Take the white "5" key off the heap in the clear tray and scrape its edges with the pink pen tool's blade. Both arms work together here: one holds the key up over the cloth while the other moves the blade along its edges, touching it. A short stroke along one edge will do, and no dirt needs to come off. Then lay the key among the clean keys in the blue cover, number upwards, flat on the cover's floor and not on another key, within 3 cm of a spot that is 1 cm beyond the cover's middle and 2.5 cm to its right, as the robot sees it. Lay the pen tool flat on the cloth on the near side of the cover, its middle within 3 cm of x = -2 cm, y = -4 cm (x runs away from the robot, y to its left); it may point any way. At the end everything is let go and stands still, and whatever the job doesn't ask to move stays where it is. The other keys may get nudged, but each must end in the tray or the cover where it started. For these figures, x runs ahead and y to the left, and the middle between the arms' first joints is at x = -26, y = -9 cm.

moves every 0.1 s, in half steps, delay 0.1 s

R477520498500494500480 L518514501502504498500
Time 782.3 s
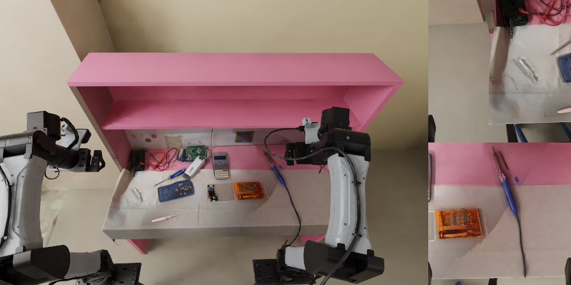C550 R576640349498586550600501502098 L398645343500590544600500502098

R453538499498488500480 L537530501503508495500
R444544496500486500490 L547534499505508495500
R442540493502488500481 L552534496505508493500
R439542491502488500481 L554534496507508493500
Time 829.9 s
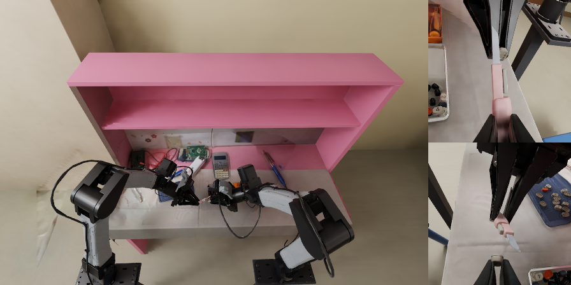C550 R502697335414551501501501600007 L490703337589533469479468407011

L503520481493498505490
L499518486493498505490
L495518485493498505490
L493518485493498505490
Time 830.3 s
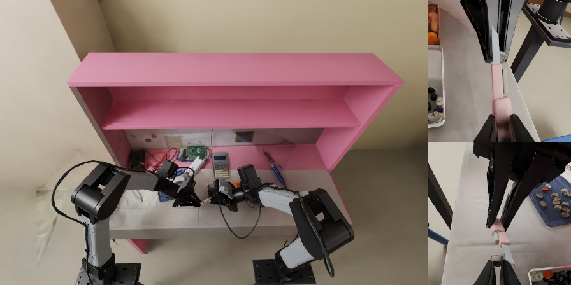C550 R502697335414551501501501600007 L491703336589533469479468408011

L493516485495500505490
L493516485495500505490
L493516487494500503490
L493514487
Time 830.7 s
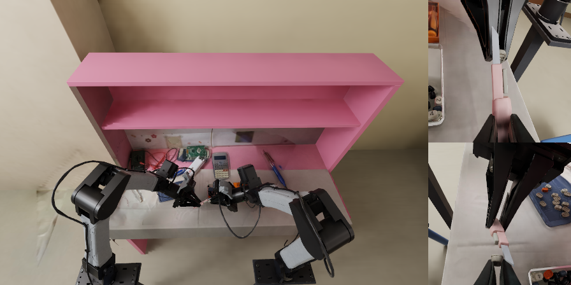C550 R502697335414551501501501600007 L491704335589533468480466408011

L497510493
L497508496
L499506496
L500506498
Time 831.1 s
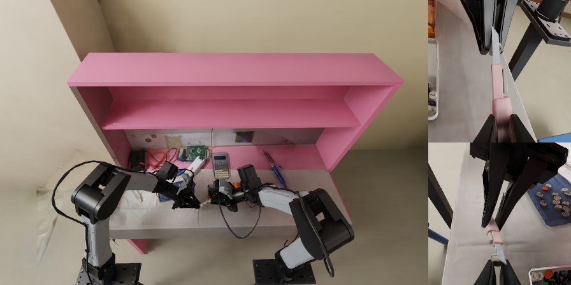C550 R502697335414551501501501600007 L490705334589533468480466408011

L500504498
L500504498
L500504498
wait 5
L499504496
L500504492
L500504490
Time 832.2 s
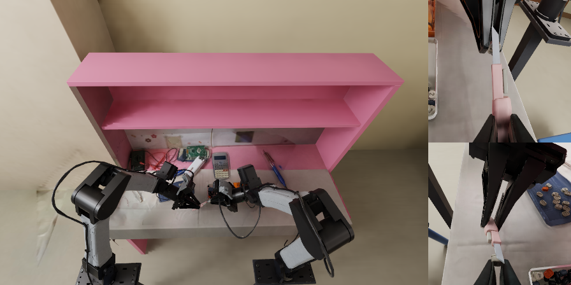C550 R502698335414551501501501600007 L490705334589533468480466408011

L502502487
R498496502 L502502487
R498496502 L503500485
R498496502 L504498489
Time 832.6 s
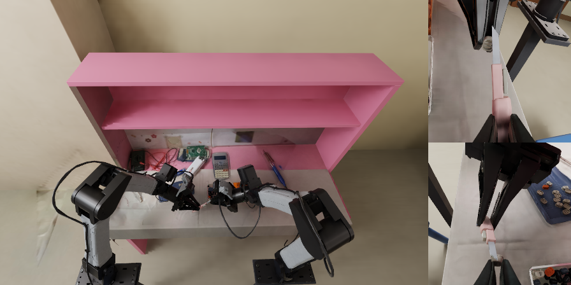C550 R502698335414551501502501600007 L490706332589532468480464409011

R498496500 L502492500
R498494500 L502492502
R498496500 L502492502
R498494500 L502492502507498503490
R498496500 L503490504506498501490
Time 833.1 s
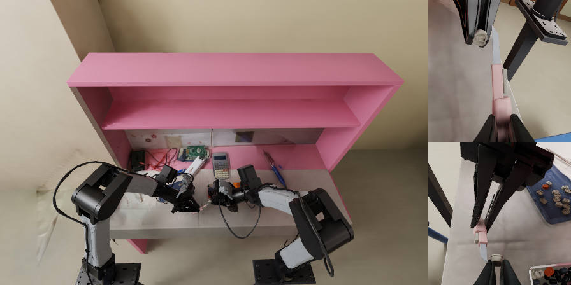C550 R502698335414551501502501600007 L490707331589532467480463409011

R498496500 L503492504
R498496500 L503492506
R498496500 L503492504
R498496500 L503494504
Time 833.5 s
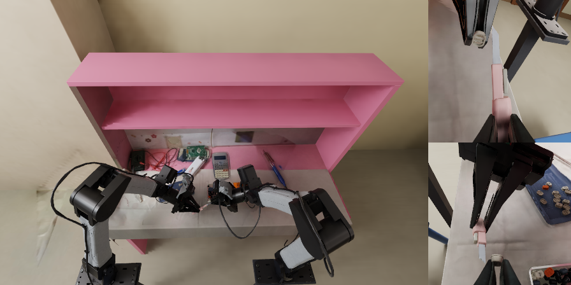C550 R502698335414551501502501600007 L490706331589533468481464409011

L503496504
hold
hold
hold
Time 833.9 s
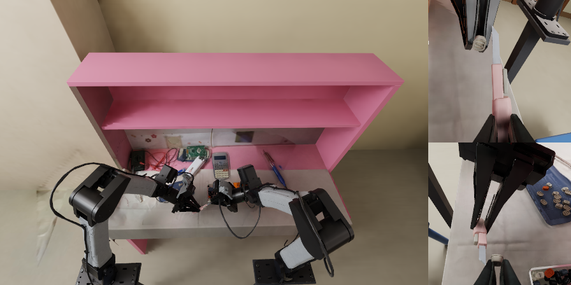C550 R502698335414551501501501600007 L490706331589533468480465408011

L489488506
L477476508
L478476524
R503502504 L488476545511500494490
R503504504 L495478558515502491490
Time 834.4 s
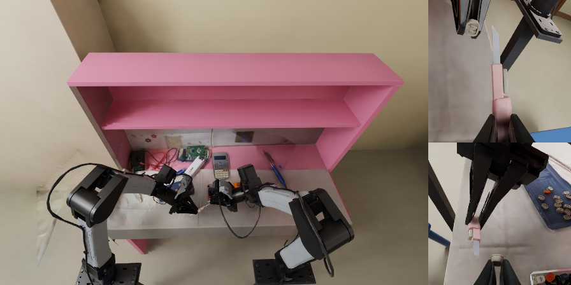C550 R501697335413549500500501600007 L488705330587535466482459410011

R503504504 L496490554511502492490
R503504504 L502504532508502490490
R503504504 L504510509505500493490
R503504504 L506510497503500493490
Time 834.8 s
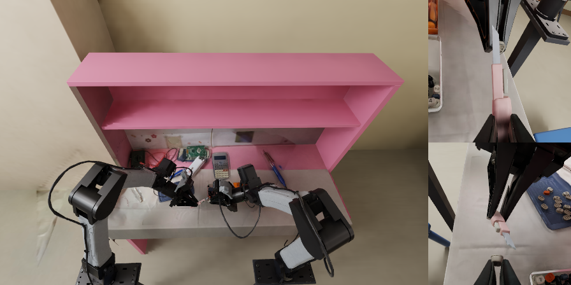C550 R501697335413550500500501600007 L488702337588535469481467408011

R502504502 L501514486493500497490
R502504502 L505514481492500500490
L505510485491500498490
L504510489492500500490
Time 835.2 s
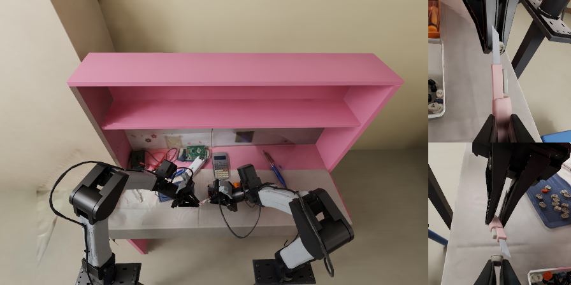C550 R502697336414550501501501600007 L489704335588535469480468407011

L505510493492500500490
L503510495494500499490
L499510494494500499490
L497512493492500500490
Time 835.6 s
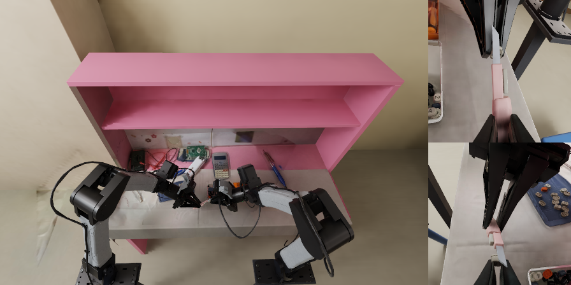C550 R502697336414551501502501600007 L491704335589535470481468407011

L497512493492500500490
L497510493494500499490
L497510493494502499490
L497510493494502499490
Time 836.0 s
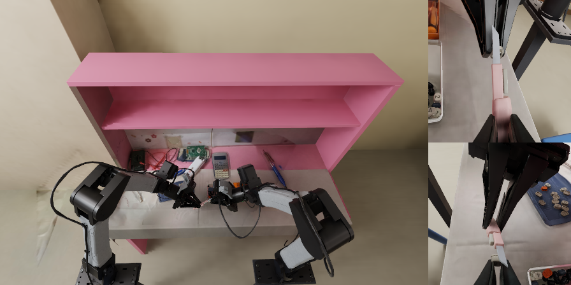C550 R502698336414551501502501600007 L491704335589535470481468407011

L497508493494502499490
L497508494
L497508496
L498506498
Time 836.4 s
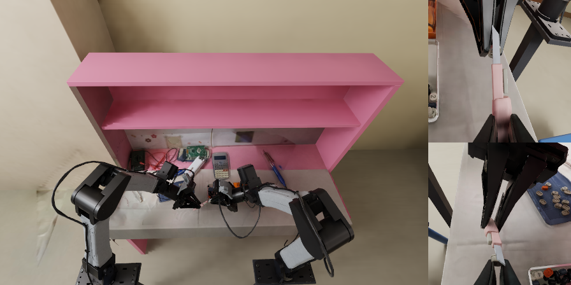C550 R502698336414551501502501600007 L491705334589533469480466408011

L498506500
L498506502
L498504502
L498504502
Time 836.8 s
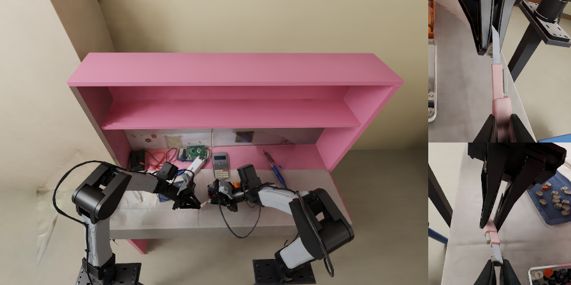C550 R502698336414551501502501600007 L491705334589532468479466408011

L498504502
L501504504
L501504504
L501502504
L501502504
L501502504
L501502504
L500502500
hold
L499502496
L499502492
L500502490
L500502488
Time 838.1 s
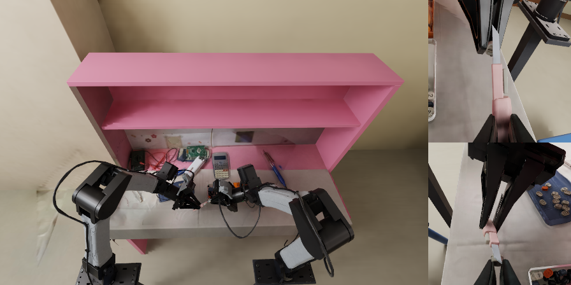C550 R502698336414551501502501600007 L491705334589532468479466408011

L499502486
L499502484
L499500484
L499500484
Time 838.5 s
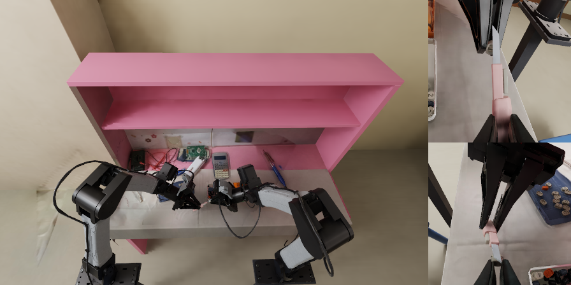C550 R502698336414551501502501600007 L490705334589532468479466408011

L499498484
L499498484
L499498486
L502498489
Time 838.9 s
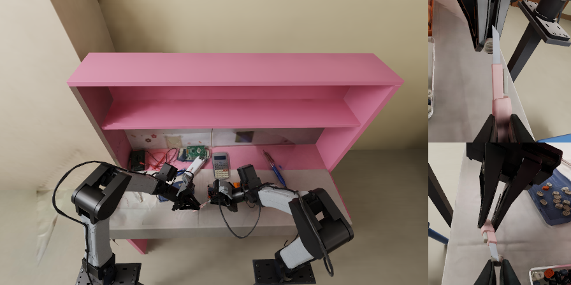C550 R502698335414551501501501600007 L490706333589532468480465409011

L503496495
L502492500
L502492500
L502494500
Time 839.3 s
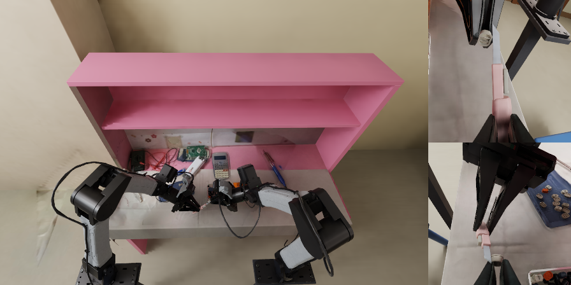C550 R502697336414550500501501600007 L490706332589534468481464409011

L502494502
L502494502
L502494502
L502494502
L502494502
L502494502
L491490494
L479484486
L462484483507492507490
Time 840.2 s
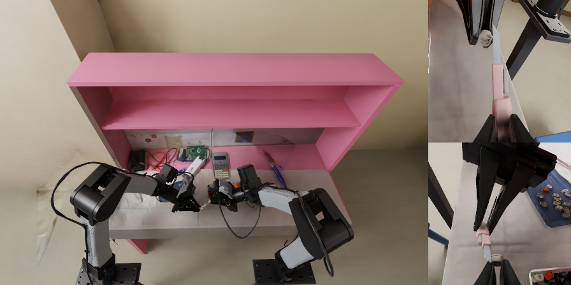C550 R502697335413550500501501600007 L489706331588535468482463409011

R502504502 L453486489515486513490
R481512516501504482500 L447486498520480521490
R461520530503506465500 L442490505521476525490
R446526547509508451500 L438498506518472529490
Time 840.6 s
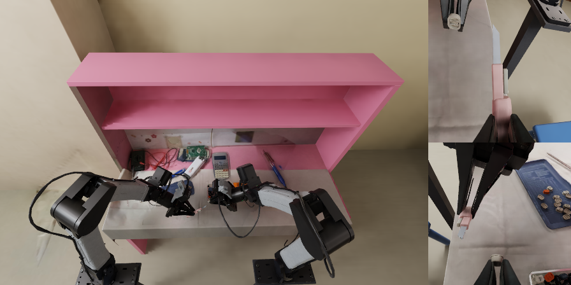C550 R500696336415552499500501600007 L484704327586545476489470405011

R447540555510512445500 L438502506518470531490
R452548560509516441500 L438504506516470532490
R453548562511516441500 L436504508516468532490
R453546564513516441500 L434506508516468532490
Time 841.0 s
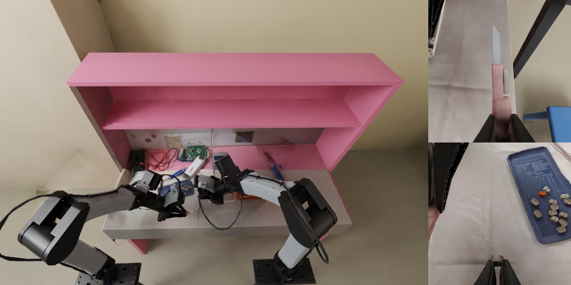C550 R489698341430571501499498600007 L475703326580560492505481402011

R455544563515516440500 L434506506516468532490
R455544565515516440500 L434506506517468534490
R455542565517516440500 L436506504517468534490
R459542563518514444500 L454506507510476522490
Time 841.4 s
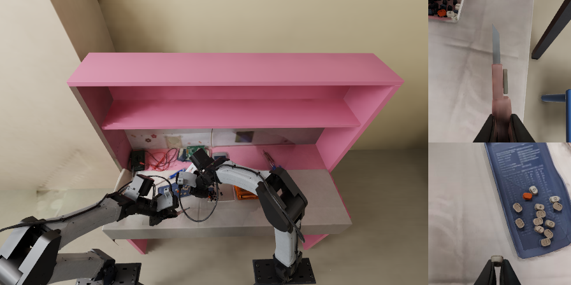C550 R479701348453588505500495600007 L466702325568572510522494403011

R466538557517514450500 L471508508505484513490
R475536550516512456500 L483512505497492507490
R482536542514510465500 L490510500496496503490
R488536535513508471500 L494508499
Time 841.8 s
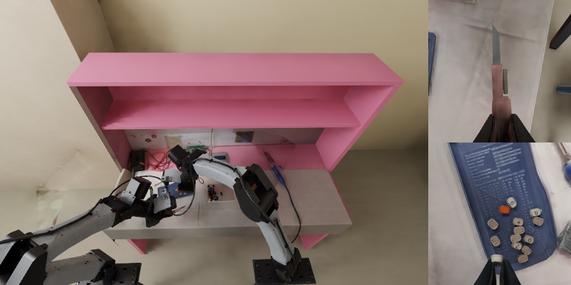C550 R472704355475596510501490599007 L462702326562576519529501404011

R493536528509508474500 L493506497
R496536523508508476500 L496504499
R497532517506506480500
R502536512505504485500
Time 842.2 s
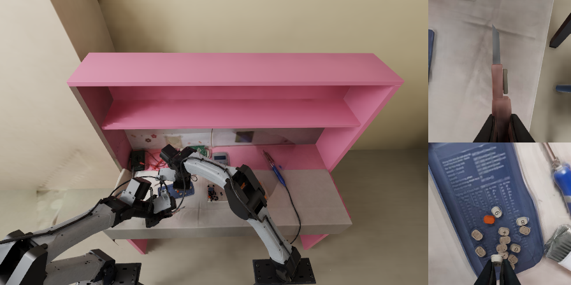C550 R469705358483598513502487599007 L461703326561577519529500404011

R507538507506504489500
R509544504504504489500
R511546502502502487500
R516548497499502486500
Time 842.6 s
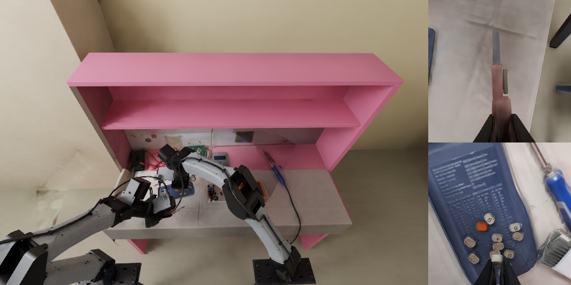C550 R467705359484597516503485599007 L461703326561577519530500404011

R516548497499502486500
R516546497499502486500
R516546497499502486500
R516546497499502486500
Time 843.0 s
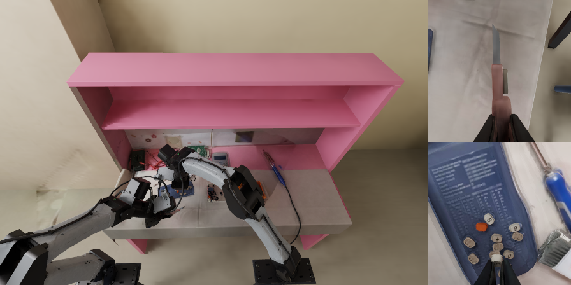C550 R468706360484597516503485599007 L461703326562577518529499404011

R513540495500502488500
R509524496500502492500
R504508499
hold
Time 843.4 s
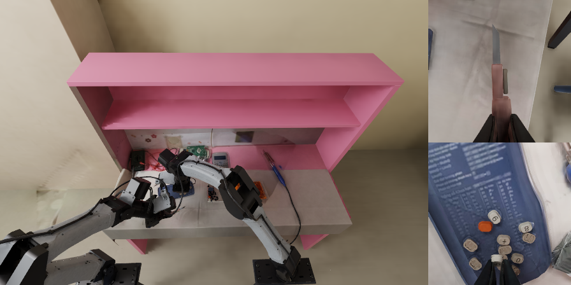C550 R469711359490598515503485599007 L461703326562577518529499404011

hold
hold
hold
R497508496
R497514493498500498500
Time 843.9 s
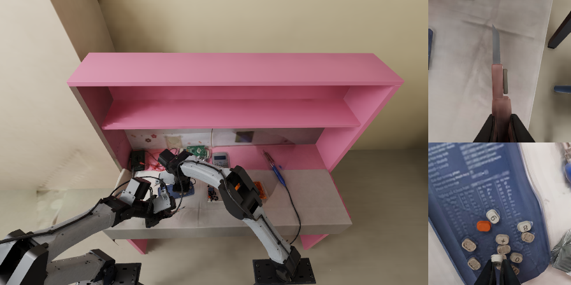C550 R469712359490598516503484599007 L461703326562577518529499404011

R498516490
R499514492
R501514494495500497500
R501516496
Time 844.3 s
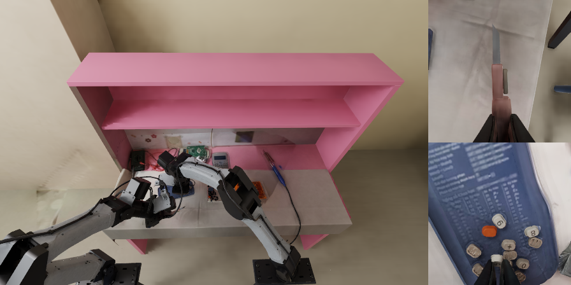C550 R469714358491598515503485599007 L461703326562577518529499404011

R501518496495500497500
R501514496
R500508498
R500504498
